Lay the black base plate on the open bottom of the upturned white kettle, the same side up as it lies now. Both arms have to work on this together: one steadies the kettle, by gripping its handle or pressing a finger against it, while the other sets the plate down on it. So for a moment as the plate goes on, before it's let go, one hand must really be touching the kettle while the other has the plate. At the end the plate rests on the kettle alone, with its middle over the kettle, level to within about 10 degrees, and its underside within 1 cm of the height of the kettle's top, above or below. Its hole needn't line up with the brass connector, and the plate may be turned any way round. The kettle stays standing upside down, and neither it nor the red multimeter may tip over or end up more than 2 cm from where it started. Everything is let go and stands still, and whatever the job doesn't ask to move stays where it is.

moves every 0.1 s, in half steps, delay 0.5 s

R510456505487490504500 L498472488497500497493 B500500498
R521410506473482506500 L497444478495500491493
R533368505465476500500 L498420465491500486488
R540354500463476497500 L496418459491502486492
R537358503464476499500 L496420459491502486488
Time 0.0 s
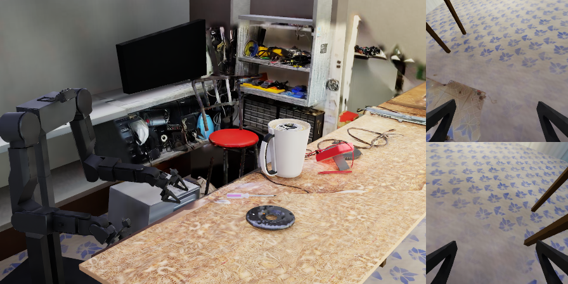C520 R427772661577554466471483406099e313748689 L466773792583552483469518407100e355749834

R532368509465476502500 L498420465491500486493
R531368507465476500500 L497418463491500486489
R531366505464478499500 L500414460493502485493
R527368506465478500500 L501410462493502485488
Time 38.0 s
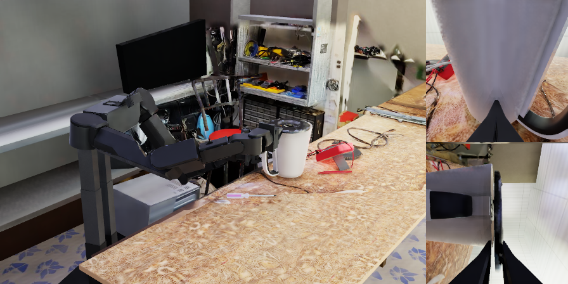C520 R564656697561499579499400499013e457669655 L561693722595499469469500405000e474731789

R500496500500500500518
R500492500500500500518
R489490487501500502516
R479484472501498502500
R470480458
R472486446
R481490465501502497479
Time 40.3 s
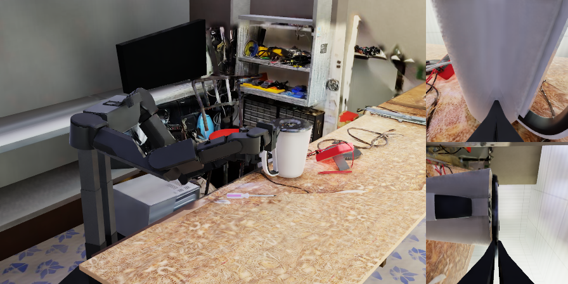C520 R562656696560500580500400499004e456670653 L561693722595499469469500405000e474731789

R514496520
R509498514
R507500506
R504500500
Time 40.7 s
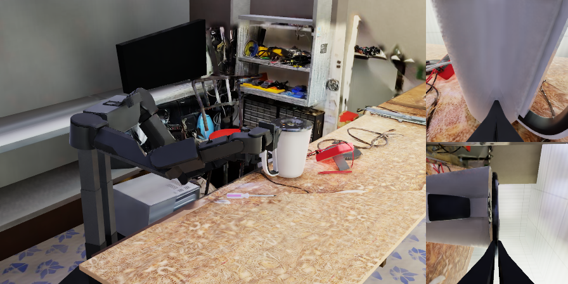C520 R564656697561499580501400499004e458669655 L561693722595499469469500405000e474731789

R504498500
R503498503
R503498503
R502498506
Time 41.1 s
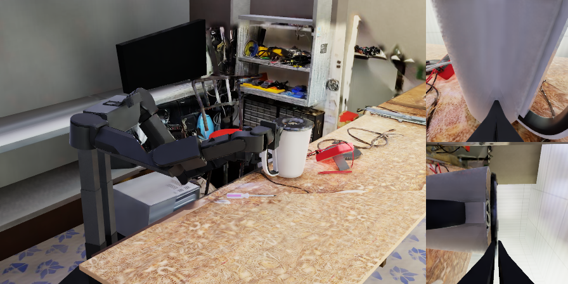C520 R565655699560499580500400499004e459668657 L561693722595499469469500405000e474731789

R501502504
hold
hold
hold
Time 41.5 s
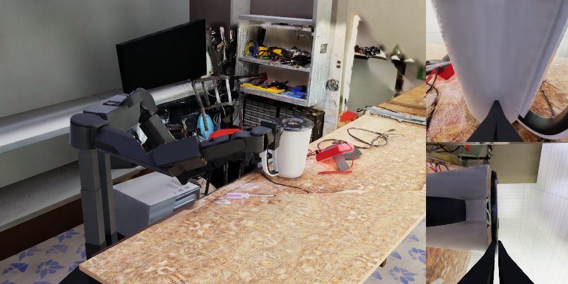C520 R565655699561499579501400499004e459668657 L561693722595499469469500405000e474731789

hold
hold
R489500487 L484500504
R479500472 L467502510
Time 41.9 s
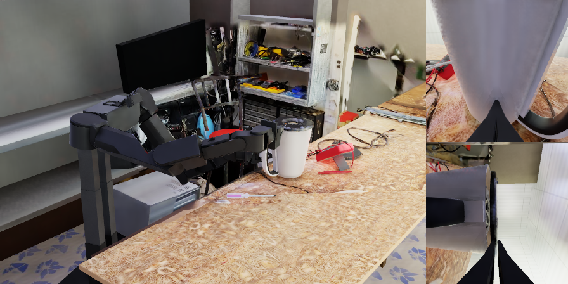C520 R566655699561500579501400499004e459667657 L561693722595499469469500405000e474731789

R467494457501500497510 L454498513
R466498442502502499510 L447506513
R466500449502500499530 L453506511
R470490460504500499525 L462500512
R473484467503500497514 L469502514
R481492477 L481504511
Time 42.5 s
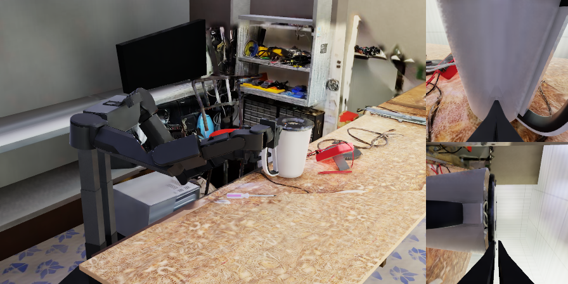C520 R564654698560501580501400501005e458667655 L558692723595499470470499405000e473732790

R483498476502500499524 L482506509
R483498476504500500524 L484506508
R484494474504500499515 L482506509
R484494474 L484508510
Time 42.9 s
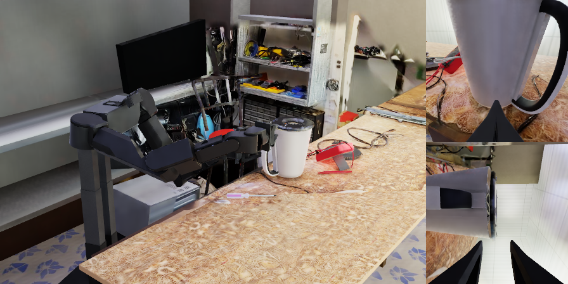C520 R559654691561502580501400501035e454669649 L550692725595499469469499405000e469735791

R485496476 L484506510
R483494476 L482508509
R485496476 L484508508
R489500481 L489508506
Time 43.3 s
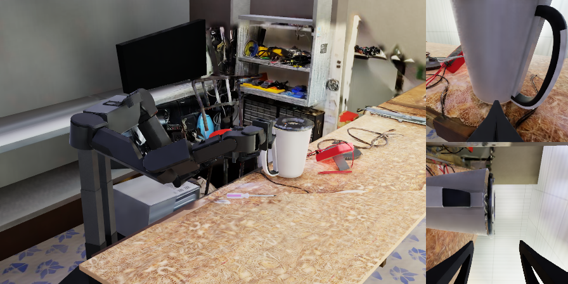C520 R557652689560501580501400501057e452669647 L547692726595499469469499405000e467736792

R491502486 L494506507
R492502490 L496506506
R493500488 L495506504
R493500488 L496506506
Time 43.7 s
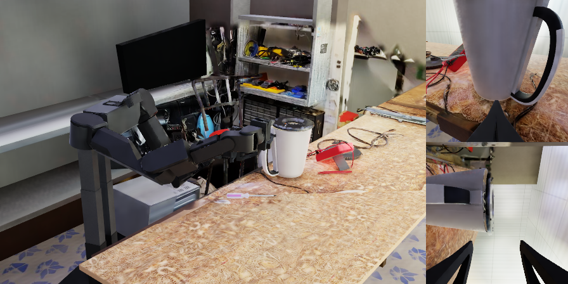C520 R555651686560501580501400501058e451669645 L545692727595499469469499405000e466737793

R493500488 L497506503
R494502489
R498502494
hold
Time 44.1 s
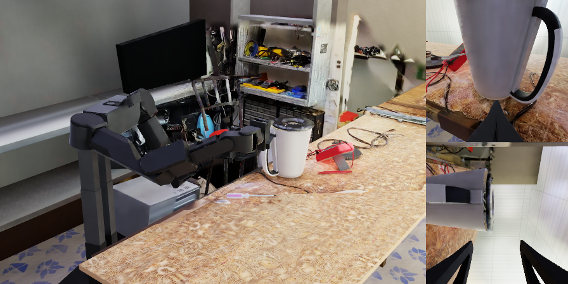C520 R555651686560501580501400501058e450670644 L545692727595499469469499405000e465738793

hold
hold
hold
hold
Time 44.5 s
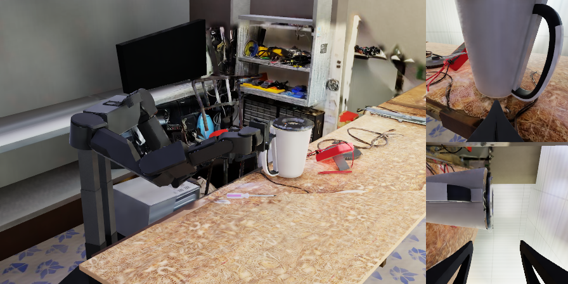C520 R554652684560500580500400500058e449670644 L544693727595499469469500405000e465738794

hold
hold
hold
hold
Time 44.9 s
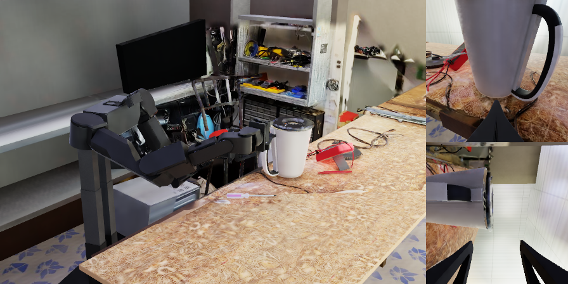C520 R554652684561500580500400500058e449671644 L544693727595499469469500405000e465738794

hold
hold
hold
hold
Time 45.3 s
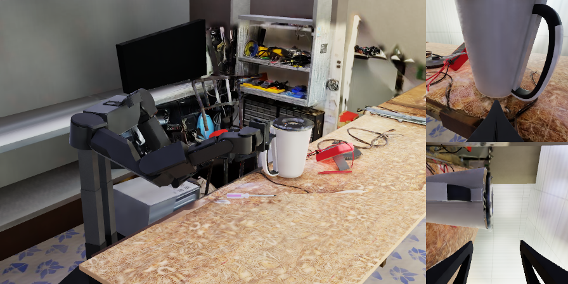C520 R554651684561500580500400500058e449671644 L544693727595499469469500405000e465738794

done
